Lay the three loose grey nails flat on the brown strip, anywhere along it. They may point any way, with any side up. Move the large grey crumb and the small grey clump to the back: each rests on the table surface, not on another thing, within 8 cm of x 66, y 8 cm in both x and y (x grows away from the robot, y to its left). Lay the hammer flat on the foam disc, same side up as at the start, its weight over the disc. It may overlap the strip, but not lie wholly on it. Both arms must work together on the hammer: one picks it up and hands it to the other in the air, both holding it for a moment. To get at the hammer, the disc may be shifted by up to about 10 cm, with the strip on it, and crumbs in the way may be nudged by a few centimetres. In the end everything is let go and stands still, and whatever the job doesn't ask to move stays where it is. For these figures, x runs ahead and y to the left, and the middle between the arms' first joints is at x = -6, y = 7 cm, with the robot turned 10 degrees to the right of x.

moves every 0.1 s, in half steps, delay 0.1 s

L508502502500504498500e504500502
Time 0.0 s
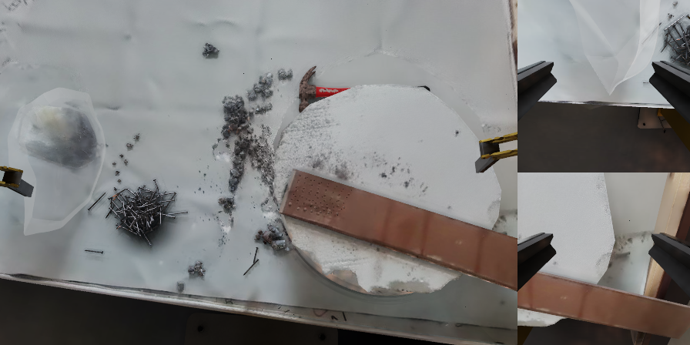C568 R606685322499600500600501493092e638634283 L368685315500600500600500494092e330640291

L534510502498512496500e512504505
L566520504496522492500e527504513
L599526507495534488500e539508518
L626532505495542486500e551508523
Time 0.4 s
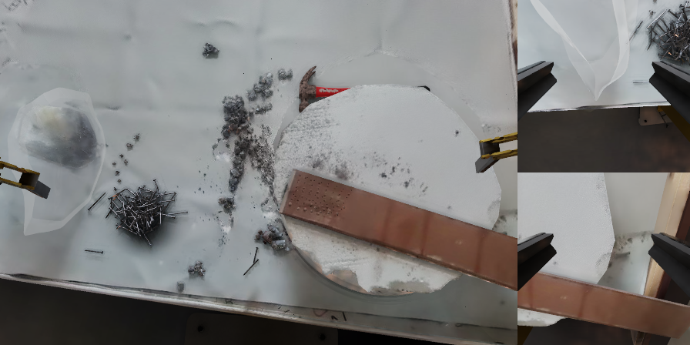C568 R606685322499600500600501493092e638634283 L381689317506600499597494477092e336640294

L648536502497548484500e564508527
L666538497499554482500e574510526
L676542488501558482500e581508524
L683542482503562482500e587506521
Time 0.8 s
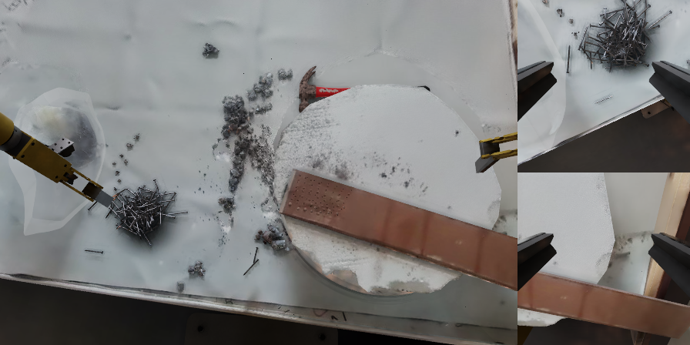C568 R606685322499600500600501493092e638634283 L417696317517598494578483440092e351642299

L685540476507564482500e593504517
L679540468511562481500e593502513
L674538462515562481500e591498507
L660536459517560485500e590494503
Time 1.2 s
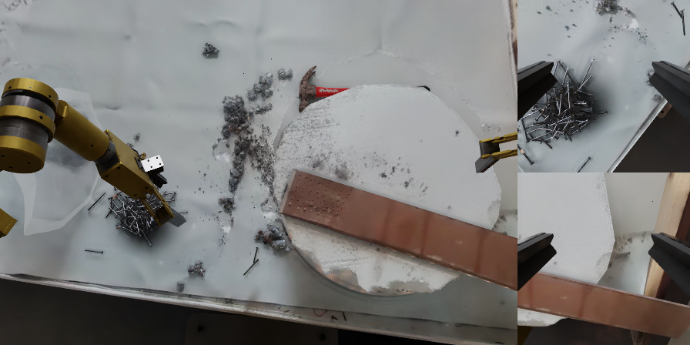C568 R606685322499600500600501493092e638634283 L456705312528596493537482409092e370641302

L646532458517556487500e586492499
L632528457519550487500e578492496
L608522462517544489500e566494492
L584518467514536491500e554494491
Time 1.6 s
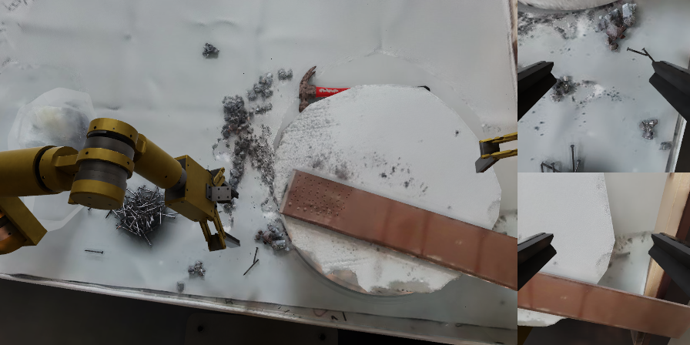C568 R606685322499600500600501493092e638634283 L485710304535594494498495400092e386640302

L561512477512524493500e538496494
L533508484506514498500e522498495
L512504493e508500498
hold
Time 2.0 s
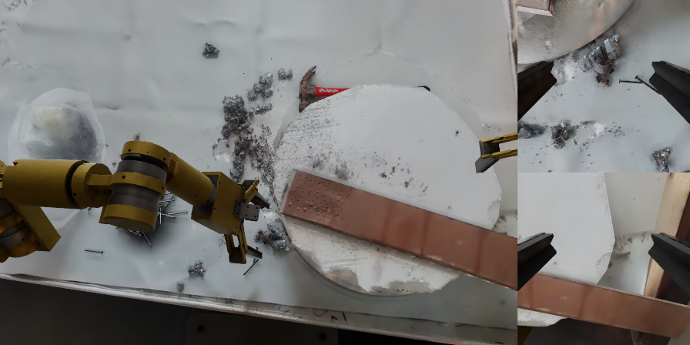C568 R606685322499600500600501493092e638634283 L493711301536593496485501401092e393639301

hold
L498504498
L498504498
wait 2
L502510500500500500470
L504518500500500500470
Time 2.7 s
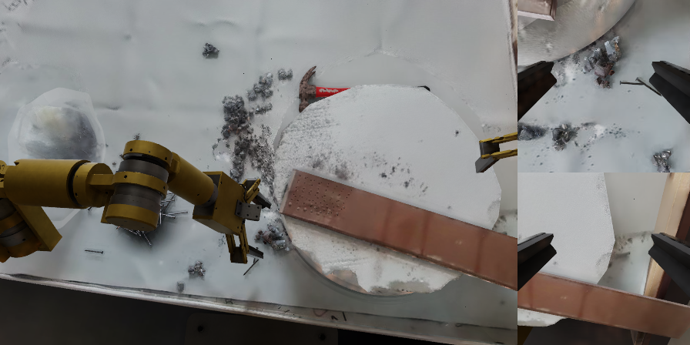C568 R606685322499600500600501493092e638634283 L494712301537593496485501401083e393639301

L504520498500498500479
L504518498
L504516498
L504514498
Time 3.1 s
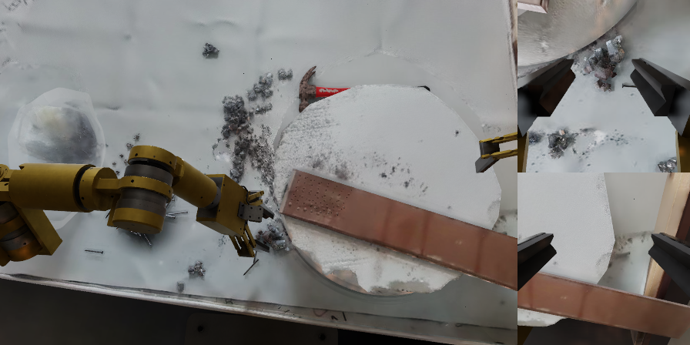C568 R606685322499600500600501493092e638634283 L495715301537593496487501401060e393641300

L504512498
L502512498
L502512498
L502510498
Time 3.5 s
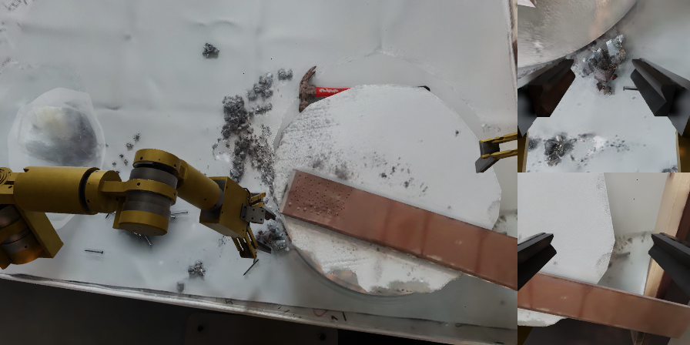C568 R606685322499600500600501493092e638634283 L495718301537593496487501401060e394641299

L502508498
L502508498
L502508498
L502506498
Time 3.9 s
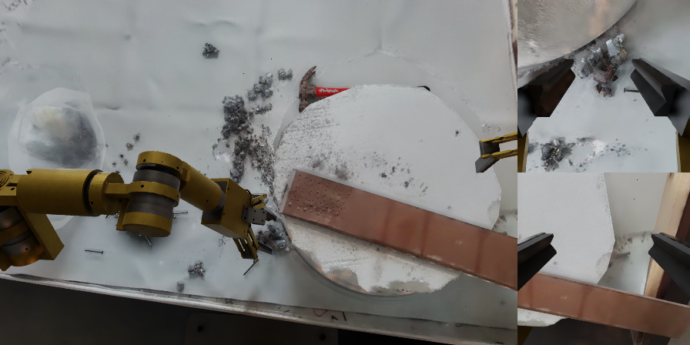C568 R606685322499600500600501493092e638634283 L496719301537593496487501401060e394642299

L502506498
L502506500500498500500
L502506500
L502506498
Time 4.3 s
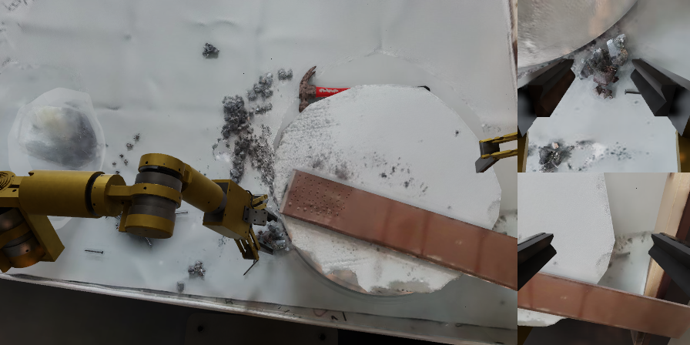C568 R606685322499600500600501493092e638634283 L496720301537593496487501401060e394643298

L502504498
L500504498
L500506500
L502506500
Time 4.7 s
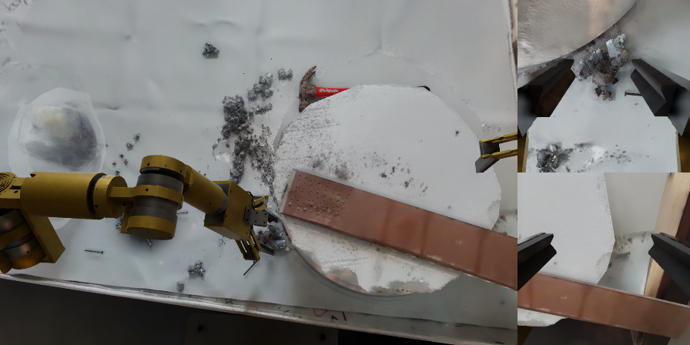C568 R606685322499600500600501493092e638634283 L497721301537593496487501401060e395643298

L502504498
L502504498
L500506498
L500504498
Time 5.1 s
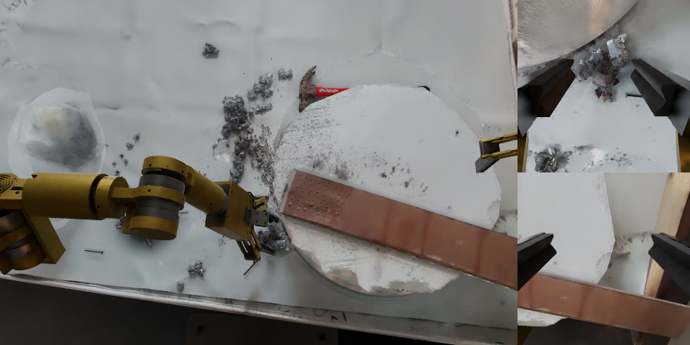C568 R606685322499600500600501493092e638634283 L497722301537593496487501401060e395643297

hold
hold
hold
L500500500500500500460
L500500500500500500460
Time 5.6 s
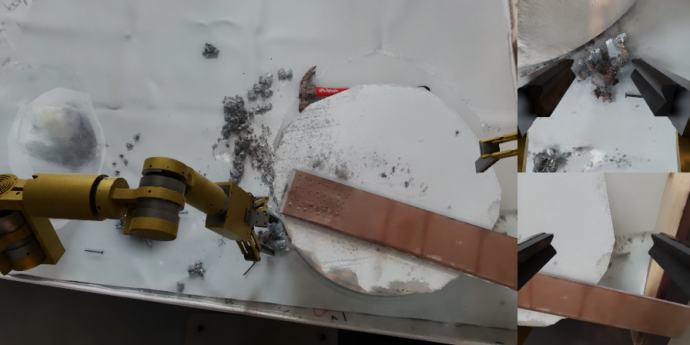C568 R606685322499600500600501493092e638634283 L497722301537593496487501401055e395643297

L500500500500500500460
L500500502500500500469
L498498498500500500469
L498498500500498500469
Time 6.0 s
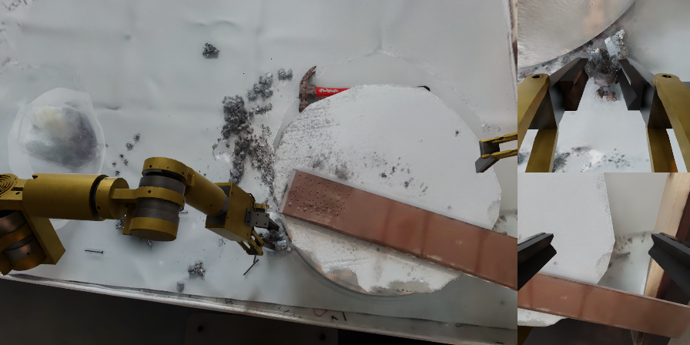C568 R606685322499600500600501493092e638634283 L497722300537593496487501401031e395643297

hold
hold
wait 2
L479458523e485478519
L429356562498496500490e449428559
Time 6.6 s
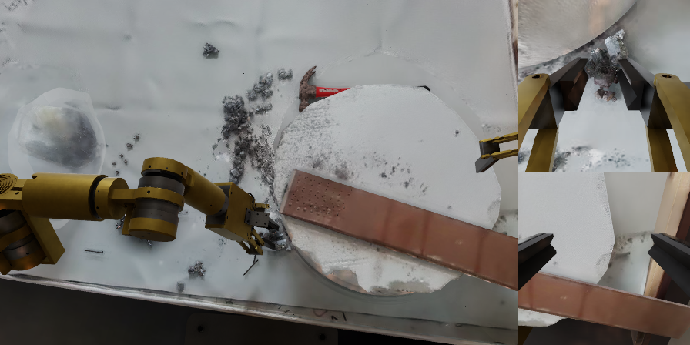C568 R606685322499600500600501493092e638634283 L495720300536593495488500401031e392639300

L392276582500498500490e422388576
L408304567506502498490e433400558
L462406536506500496490e465452524
L493480512
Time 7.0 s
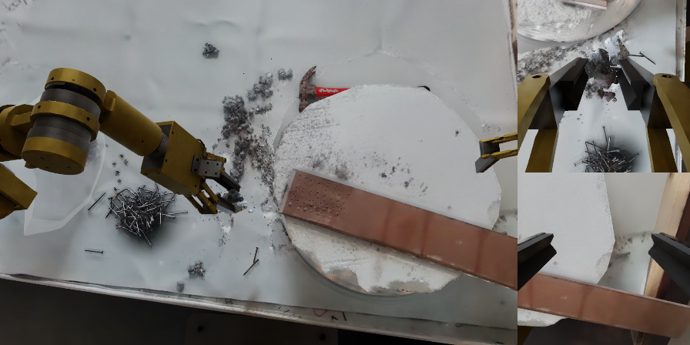C568 R606685322499600500600501493092e638634283 L478685313537593497488501401031e382626309

hold
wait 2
L507504514500494498490e500502500
L519514555498474496490e500508498
L526530609496450492490e500514494
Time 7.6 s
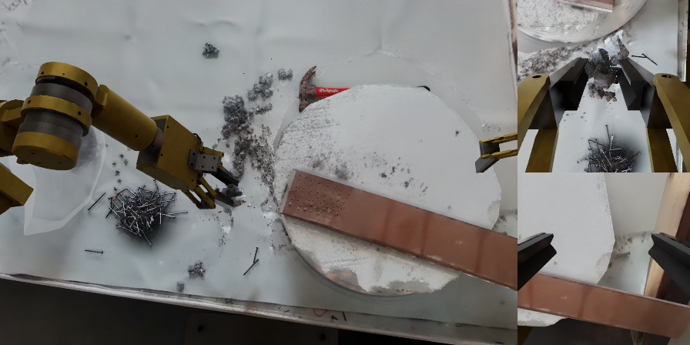C568 R606685322499600500600501493092e638634283 L480686318539592499497500400031e381626310

L521546657497432488490e498522492
L499562696499420488490e495528488
L464574716501416488490e497530486
L426582720507418490490e495532486
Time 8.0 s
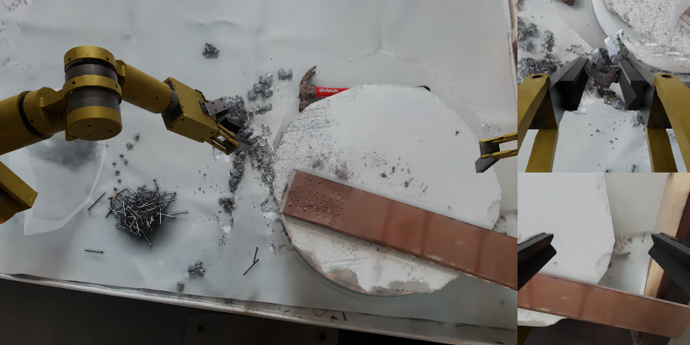C568 R606685322499600500600501493092e638634283 L482695353543588520546497411031e381630308

L397582708512424491490e495532486
L380574679514434495490e497528486
L382562641512448497490e497524488
L405544595510464499490e497518490
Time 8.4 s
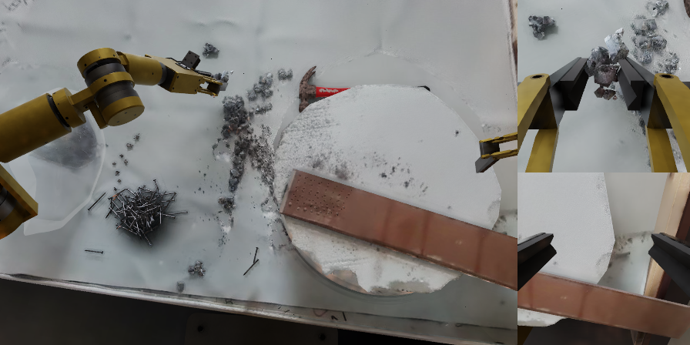C568 R606685322499600500600501493092e638634283 L461710396531582548585499448031e380636305

L439526553506480500490e498512494
L477512517502494500490e498506496
L494506500
L500502500
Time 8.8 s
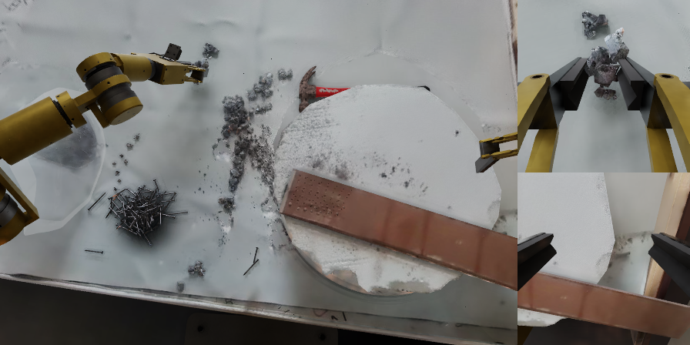C568 R606685322499600500600501493092e638634283 L450715406524580555592500460031e380638304

L500500500
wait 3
L500510500e504504498
L500530500e510512491
L500536498e512514491
L502520496e508508496
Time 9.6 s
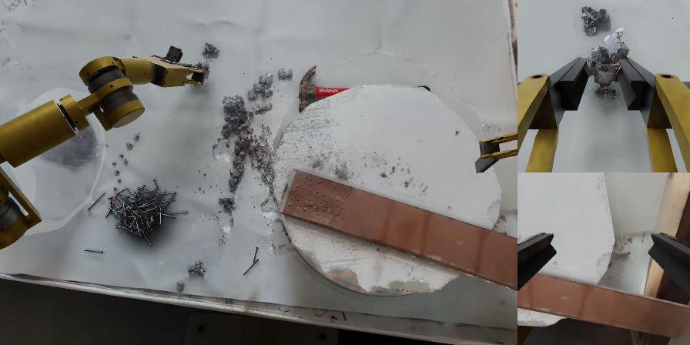C568 R606685322499600500600501493092e638634283 L450719407524580555592500460031e381639303

L502504498
hold
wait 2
L500500500500500500522
L500500500500500500522
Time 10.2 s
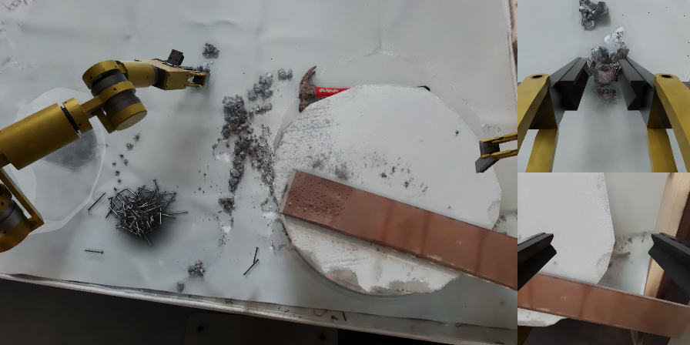C568 R606685322499600500600501493092e638634283 L450720406524580555592500460032e381640303

L500500500500500500520
L500500500500500500505
hold
hold
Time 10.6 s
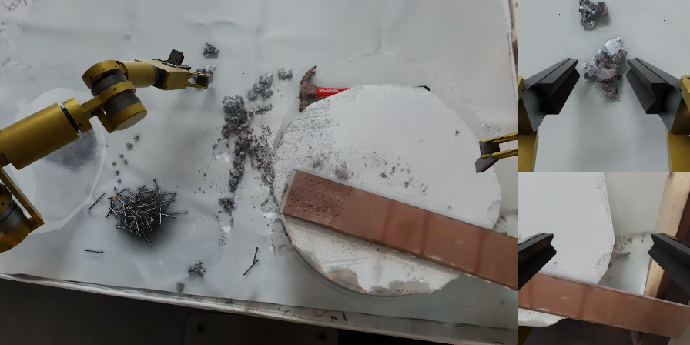C568 R606685322499600500600501493092e638634283 L450720406524580555592500460052e381639303

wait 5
L502492496e498496502
L507468488494496496500e492488508
L511438475490490493500e487474517
L512410463487488491500e477464521
L505394452485490491500e473458524
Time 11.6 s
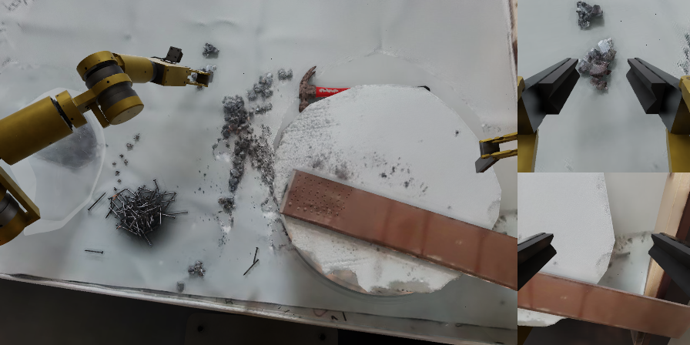C568 R606685322499600500600501493092e638634283 L452710400524583550594494466052e379636305

L499384446488490493500e471454524
L491388442490492497500e473454522
L483400447494494498500e475460517
L482420459496496500500e479468511
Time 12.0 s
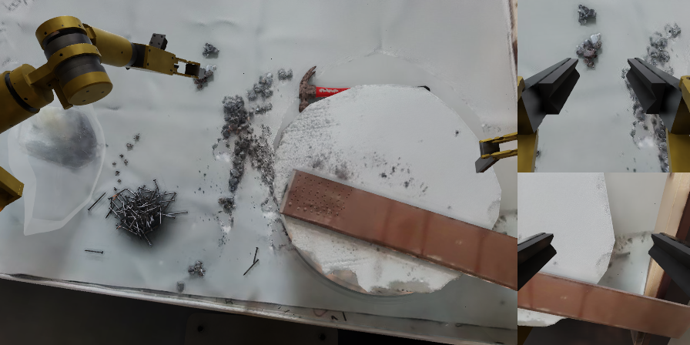C568 R606685322499600500600501493092e638634283 L450690388523587544596488473052e374628309

L487452475e488480507
L496478492e494492502
L500494500
hold
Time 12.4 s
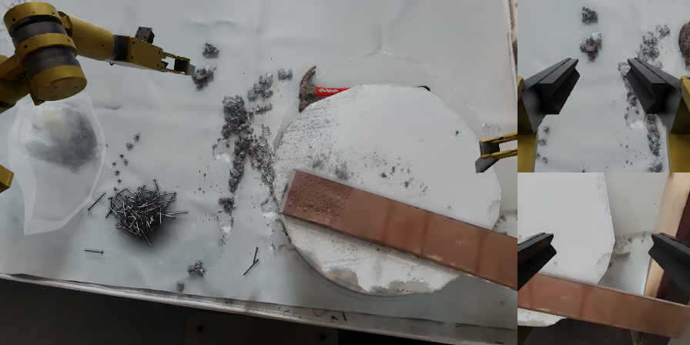C568 R606685322499600500600501493092e638634283 L448682383523587543596488474052e372624311

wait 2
L504506494498498500500e504502500
L515520477494496500500e514504499
L529538452488492501500e530508496
L542554432484488501500e544514494
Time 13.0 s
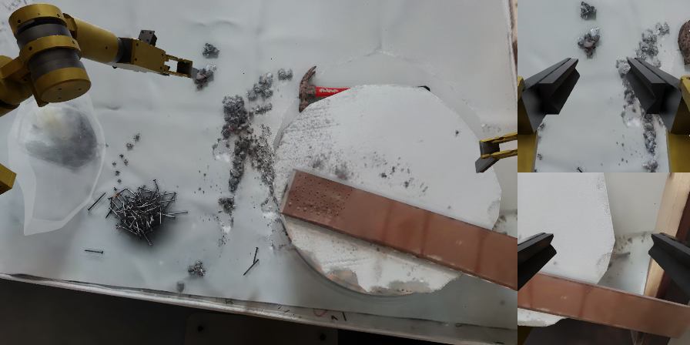C568 R606685322499600500600501493092e638634283 L450685379521589540597486479052e375625310

L551562413482484503500e557516489
L554568397480482505500e567516486
L556568387478482507500e573518482
L552564381480480509500e575518476
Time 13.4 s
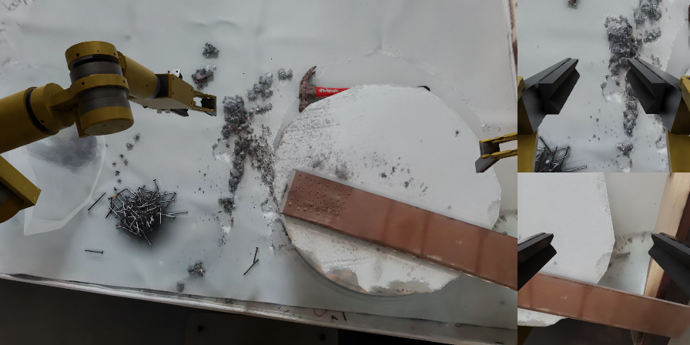C568 R606685322499600500600501493092e638634283 L459697362514594531599487494052e385628308

L549558377484478509500e573518472
L542552382486480509500e568516470
L534542390489482511500e564514468
L529532404493484510500e558512469
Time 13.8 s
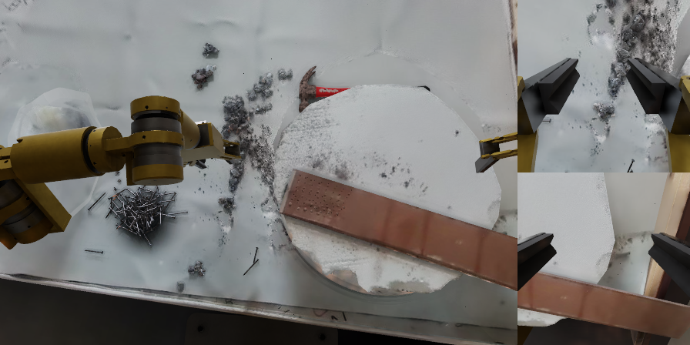C568 R606685322499600500600501493092e638634283 L468710334502598520599495516052e401631302

L524524419494486506500e547510473
L517516439496490504500e531508480
L508508465e521504487
L505504486e510500493
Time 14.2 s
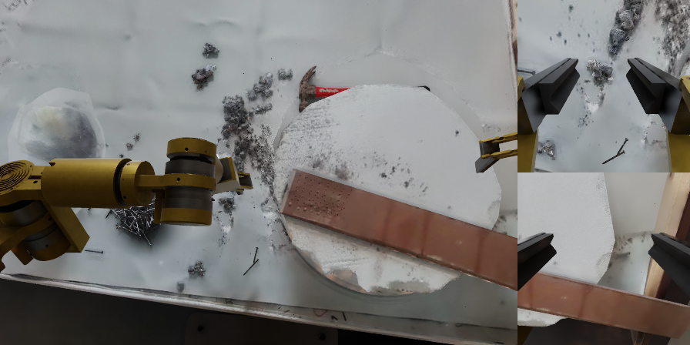C568 R606685322499600500600501493092e638634283 L471714322497598517597499524052e408633298

L500502496
hold
hold
hold
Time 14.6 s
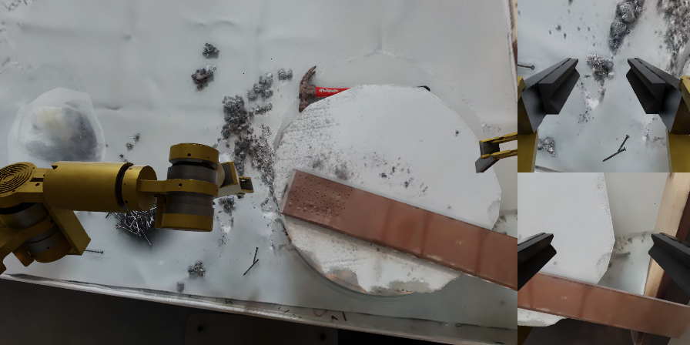C568 R606685322499600500600501493092e638634283 L471714321496598517597499523052e409634297

L500520500e504508494
L498554502e499526484
L494560498e497532482
L494532494e499516490
L498508496
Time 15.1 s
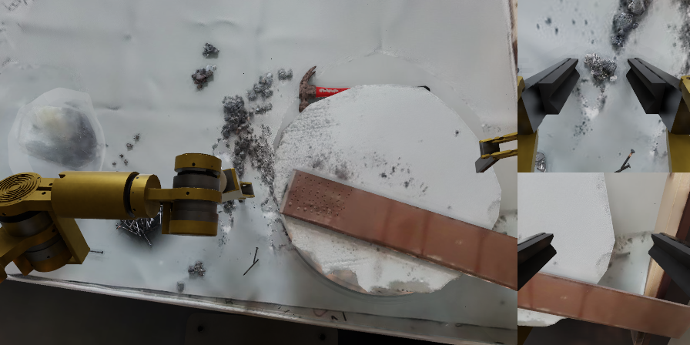C568 R606685322499600500600501493092e638634283 L471722321496598517597499524052e408638295

hold
hold
hold
L500500500500498502460
L500500500500498502460
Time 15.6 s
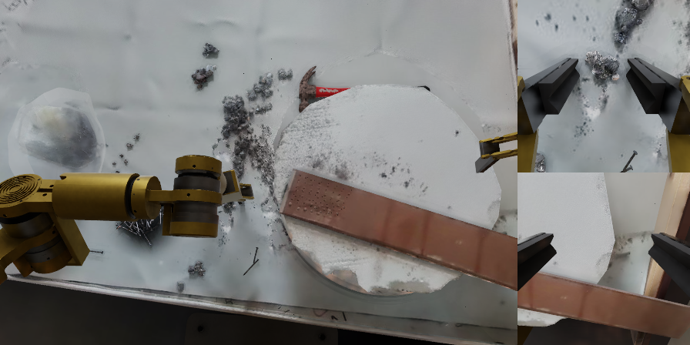C568 R606685322499600500600501493092e638634283 L470723321495598517597500524040e408638295

L504500498500502500460
L498502500500500500479
L498500500500498500483
L498500500500500500483
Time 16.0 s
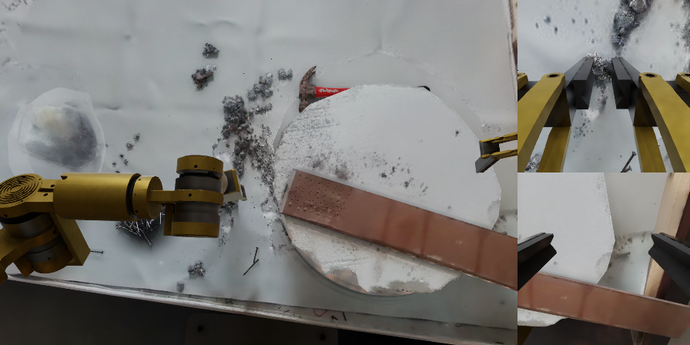C568 R606685322499600500600501493092e638634283 L471723321496598518597500524018e408638295

L500502500500500500483
hold
hold
hold
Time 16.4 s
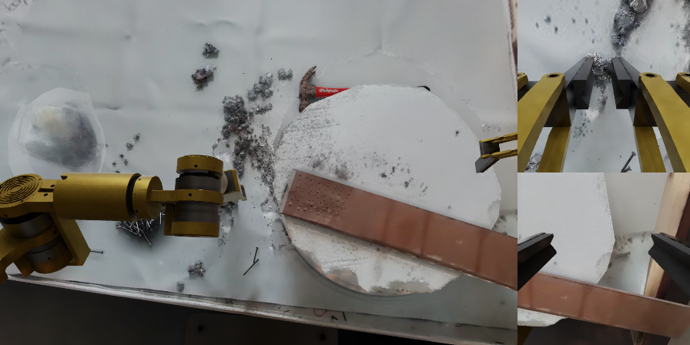C568 R606685322499600500600501493092e638634283 L471723321496598518597500524018e408636296

hold
L499476510500502500490e498488508
L498414530500510498490e496456528
L499346550502516496490e491422547
L497310556504520494490e487400553
L494318544506522492490e484404543
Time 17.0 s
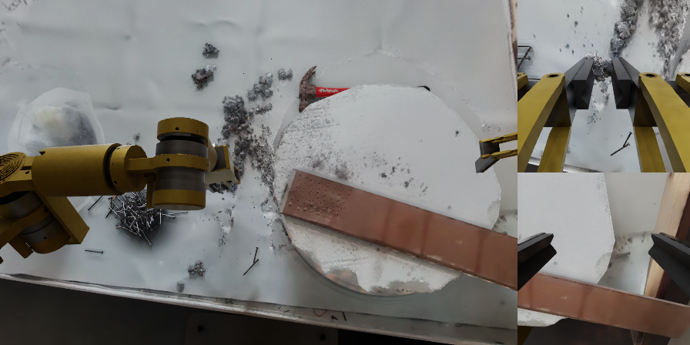C568 R606685322499600500600501493092e638634283 L469697328499599517599499513017e407626301

L496372532508516494490e487434527
L501446514504506496490e495472510
L500488504
hold
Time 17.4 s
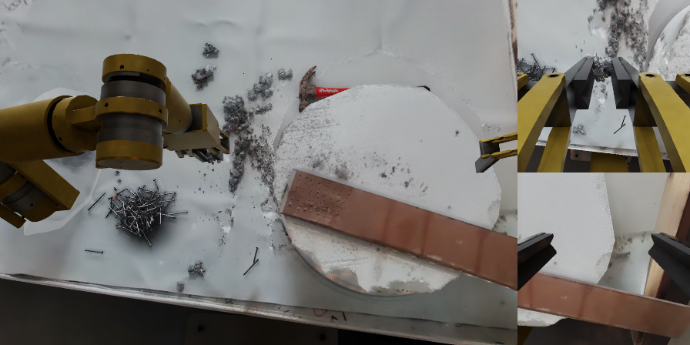C568 R606685322499600500600501493092e638634283 L468681332503598520600496506017e405616306

hold
hold
L502502504e502500500
L507510514500506498490e496504500
L512524527500512496490e490510503
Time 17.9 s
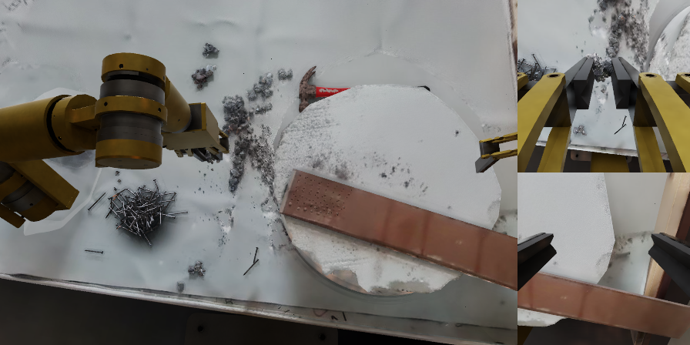C568 R606685322499600500600501493092e638634283 L468681332503598519600496504017e405616306

L512536543500512494490e484516503
L509544560502516494490e480520503
L504550574504518494490e474522503
L497556584506520494490e472526504
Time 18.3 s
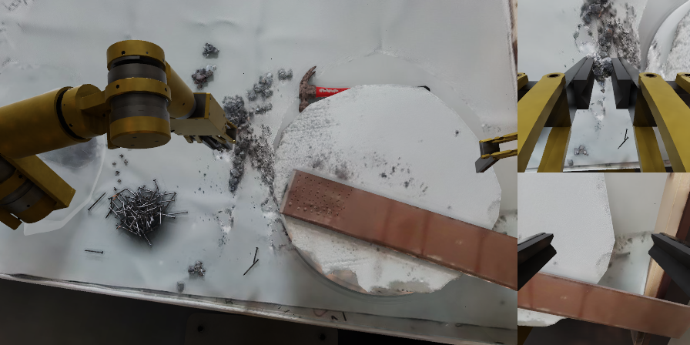C568 R606685322499600500600501493092e638634283 L472688343511597519599491491017e401620307

L485560593510522495490e468528502
L475560600514520497490e466528502
L464560602516520499490e468528500
L455558601516522501490e468528498
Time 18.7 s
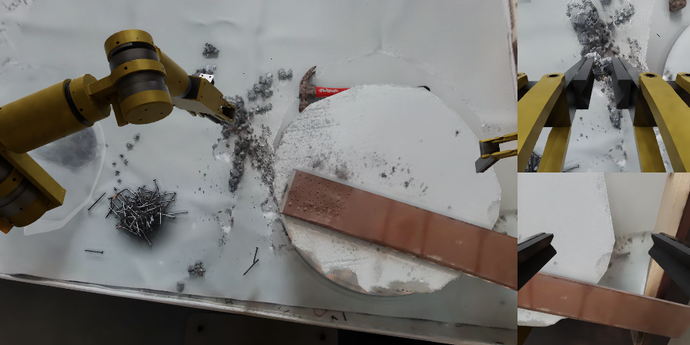C568 R606685322499600500600501493092e638634283 L470701367519594527594489469018e394626307

L447554591516520505490e472524498
L446544581516516507490e476520497
L452538565514514507490e480516497
L460528546510510505490e482512499
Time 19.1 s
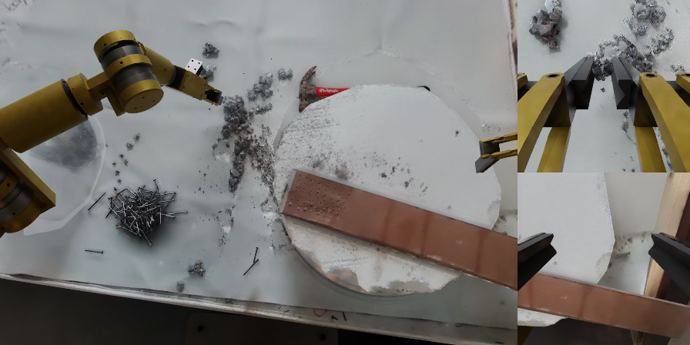C568 R606685322499600500600501493092e638634283 L460710385520591536589498455018e390630307

L475516527504506504490e490508499
L490506509e498502500
L500502500
hold
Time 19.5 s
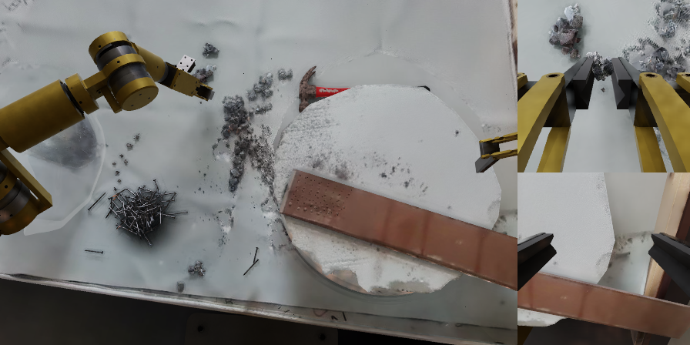C568 R606685322499600500600501493092e638634283 L456713388519591537588501452018e388631306

hold
hold
L500516500e500510496
L500546500e505524488
L500554498e507526486
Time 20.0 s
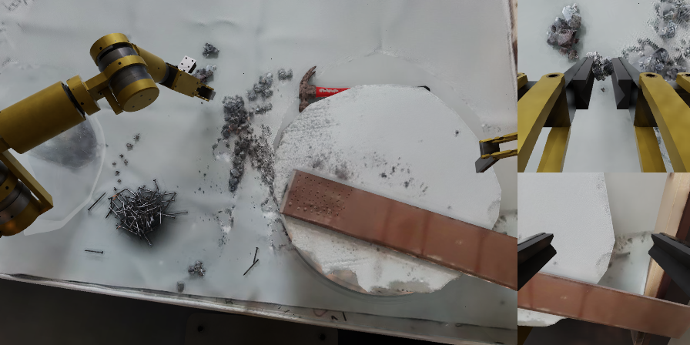C568 R606685322499600500600501493092e638634283 L457717389519591538588501452018e389632306

L500532494e502514492
L498510496
hold
hold
